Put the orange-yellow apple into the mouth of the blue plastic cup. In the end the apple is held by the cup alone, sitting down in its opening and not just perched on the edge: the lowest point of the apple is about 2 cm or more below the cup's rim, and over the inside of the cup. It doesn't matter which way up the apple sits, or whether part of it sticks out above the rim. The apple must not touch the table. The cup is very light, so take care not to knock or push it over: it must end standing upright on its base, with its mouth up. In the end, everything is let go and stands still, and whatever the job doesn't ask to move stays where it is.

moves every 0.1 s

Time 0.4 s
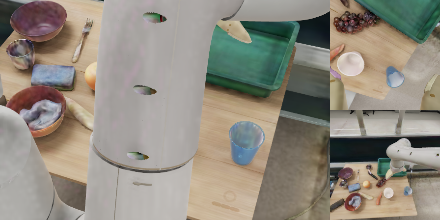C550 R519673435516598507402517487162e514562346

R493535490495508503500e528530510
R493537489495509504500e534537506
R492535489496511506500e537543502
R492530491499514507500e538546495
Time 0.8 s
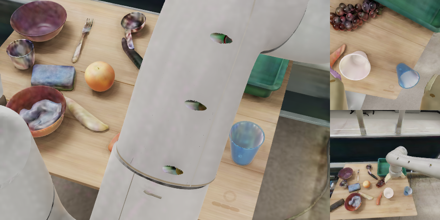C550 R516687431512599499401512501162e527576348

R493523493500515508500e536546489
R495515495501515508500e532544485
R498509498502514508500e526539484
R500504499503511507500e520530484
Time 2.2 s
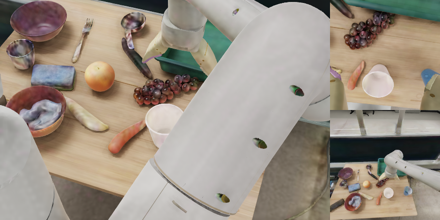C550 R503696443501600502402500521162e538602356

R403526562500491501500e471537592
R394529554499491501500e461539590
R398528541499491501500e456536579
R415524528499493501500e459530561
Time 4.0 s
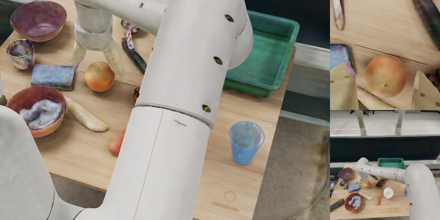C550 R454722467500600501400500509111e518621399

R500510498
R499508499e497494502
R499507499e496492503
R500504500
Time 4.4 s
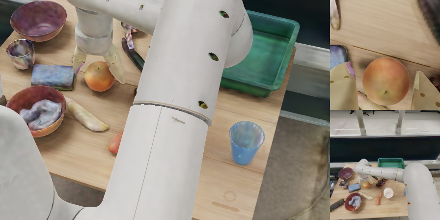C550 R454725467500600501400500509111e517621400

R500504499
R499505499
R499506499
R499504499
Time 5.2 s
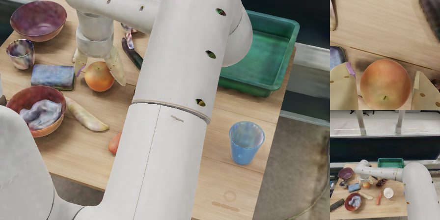C550 R454727466500600501400500508111e516621400

hold
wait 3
R499500500500500501460
R500500500500500500460
R501500500500500500460
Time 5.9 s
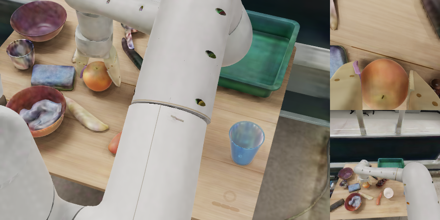C550 R454727466499600501400499508088e516620400

R500500500500500500461
R500500500500500500462
R500500500500500500463
hold
R501480500
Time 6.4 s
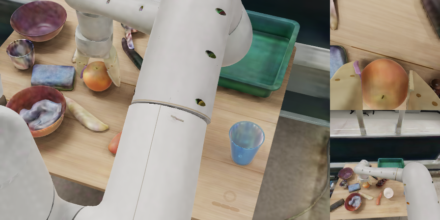C550 R454726466500600500400500508087e516619400

R500460500
R500448502
R500449503
R501449503e494465488
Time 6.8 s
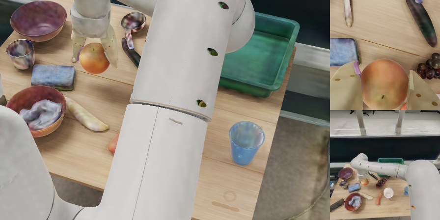C550 R454708465499600500400500508087e516610396

R500449503e492463488
R501468504
R500488503
hold
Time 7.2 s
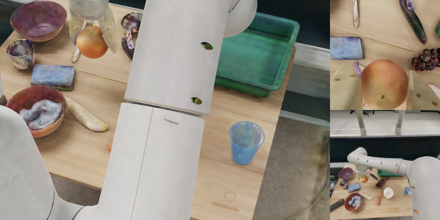C550 R454697466500600501400500508087e514602393

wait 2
R506501498e502497497
R526505492499500499490e508489487
R554508482499502498490e516477472
R582510471499506497490e522467457
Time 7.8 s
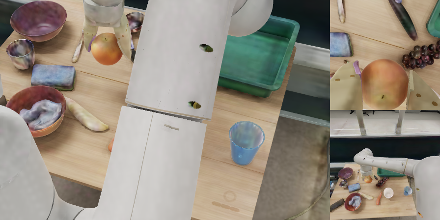C550 R467700461500600499400500509087e518596386

R603509458498510497490e523459444
R616507445498514498490e520456436
R621502433499519498490e515455429
R618496423500522499490e509457427
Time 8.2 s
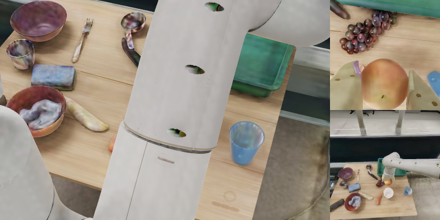C550 R511703437500600497404501530087e525579362

R606492421501523499490e502461431
R589490426503522499490e497468439
R566490440503518499490e495476452
R540492461502512499490e495486471
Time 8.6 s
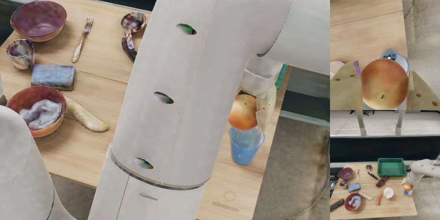C550 R543700411500600500416500554087e524568340

R515496484501504499490e497494488
R503499496
hold
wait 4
R499509500
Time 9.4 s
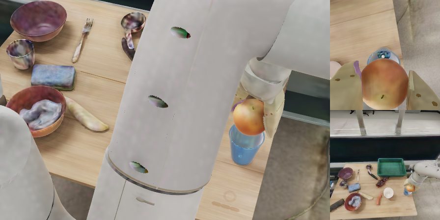C550 R545700409500600501417500556087e524567338

R498516500
R497516498
R498514499
R498512501
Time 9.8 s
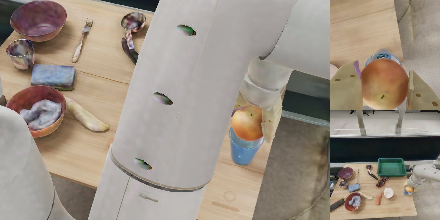C550 R545705408500600501417500556087e525568340

R498511500
R499509500
R499508500
R499507500
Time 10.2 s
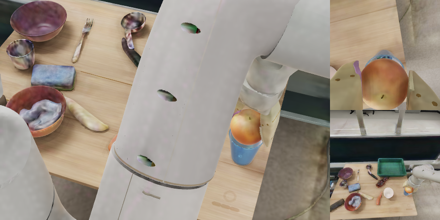C550 R545708409500600501417500556087e526570341

R499507500
R500507500
R500507499
R500504499
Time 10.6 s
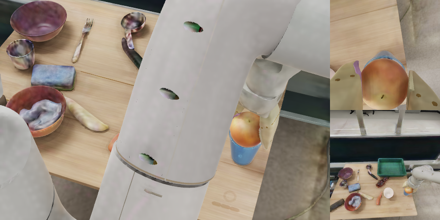C550 R545710409500600501417500556087e527571342

R499502500
hold
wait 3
R500501500500501501525
R500501500500501501525
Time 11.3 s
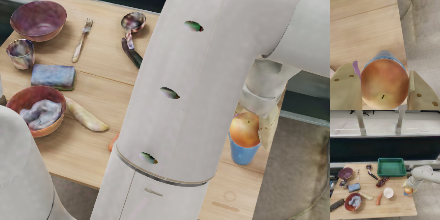C550 R544711409500600501417499556098e527571343

R501500500500500500520
hold
hold
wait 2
R500481500
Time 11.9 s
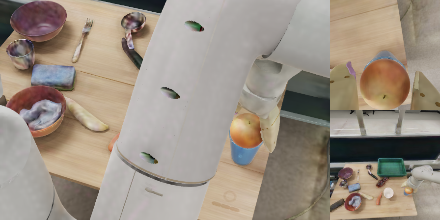C550 R544710408500600500417500556110e526570342

R500462500
R501452503
R501452503
R500471502
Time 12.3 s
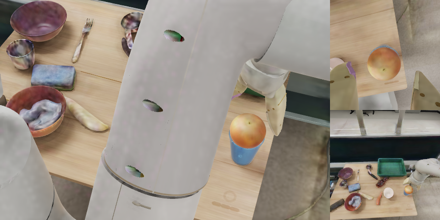C550 R545693408500600500417500556110e522565335

R500490502
hold
hold
hold
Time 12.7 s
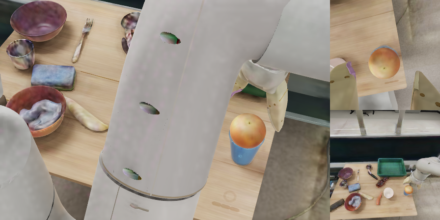C550 R545692409500600501417499556110e522564334

hold
hold
hold
hold
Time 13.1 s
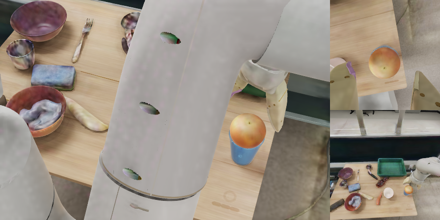C550 R544692408500600501417499556110e522564334

hold
hold
hold
hold
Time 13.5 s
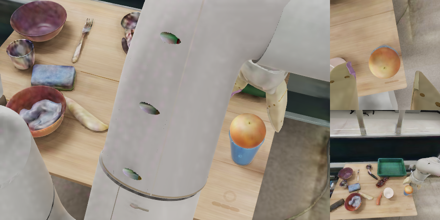C550 R544692408500600501417499556110e522564334

done
